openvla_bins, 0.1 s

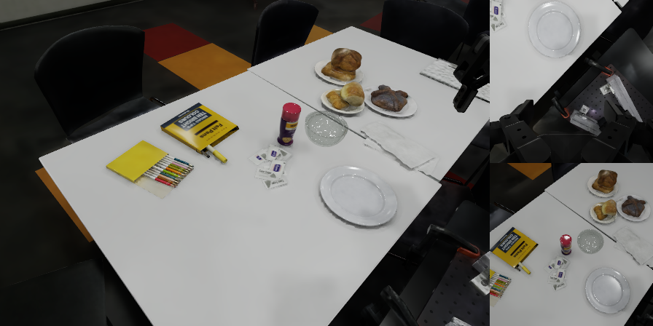R 358 -79 460, -6 73 68, 100 9 0, 85. Camera 608, 7 -70 -71

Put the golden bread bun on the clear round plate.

126 109 145 128 129 129 255
